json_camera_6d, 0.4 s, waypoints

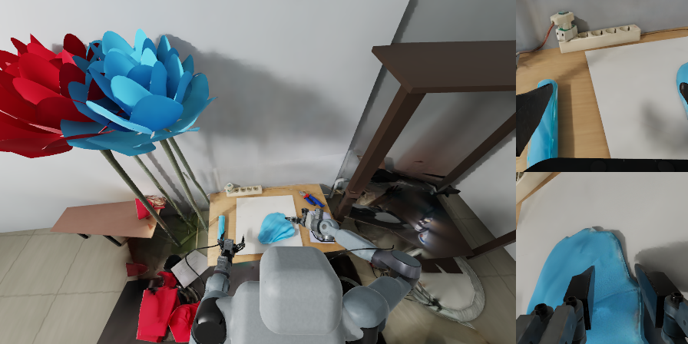R 189 293 1342, -62 1 78, 76 27 60, 36. L -128 331 1165, 15 -55 82, 99 13 -9, 101. Camera 1249, -1 -64 -77
{"right": {"position": [0.189, 0.293, 1.342], "rotation": [0.200, -0.964, 0.174, 0.758, 0.265, 0.596], "gripper": 0.036}, "left": {"position": [-0.128, 0.331, 1.165], "rotation": [0.062, -0.827, -0.559, 0.987, 0.135, -0.090], "gripper": 0.101}}

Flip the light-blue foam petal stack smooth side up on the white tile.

{"right": {"position": [0.189, 0.293, 1.342], "rotation": [0.201, -0.964, 0.175, 0.757, 0.267, 0.596], "gripper": 0.000}, "left": {"position": [-0.128, 0.331, 1.165], "rotation": [0.062, -0.827, -0.559, 0.987, 0.135, -0.090], "gripper": 0.101}}
